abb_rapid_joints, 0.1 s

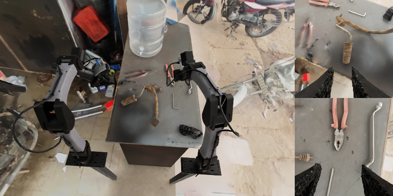R joints 15 114 102 -47 4 4, 489 -195 147, 50 5 -86, 15 -99 3, 64. L joints 4 97 95 -74 44 65, 355 218 234, 22 -67 -71, -93 -36 6, 30. Camera -162 -9 922, 53 1 -85, 6 -100 2
T_ROB_R: MoveAbsJ [14.5,114.3,101.6,-47.0,4.5,3.7], vmax, fine, tool0;
T_ROB_R: g_MoveTo 64.0;
T_ROB_L: MoveAbsJ [4.0,97.4,95.3,-73.5,43.6,64.9], vmax, fine, tool0;
T_ROB_L: g_MoveTo 29.6;

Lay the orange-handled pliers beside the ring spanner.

T_ROB_R: MoveAbsJ [14.5,105.4,102.6,-57.0,2.7,3.2], vmax, fine, tool0;
T_ROB_R: g_MoveTo 64.9;
T_ROB_L: MoveAbsJ [3.9,97.9,95.4,-73.5,43.4,64.7], vmax, fine, tool0;
T_ROB_L: g_MoveTo 30.0;
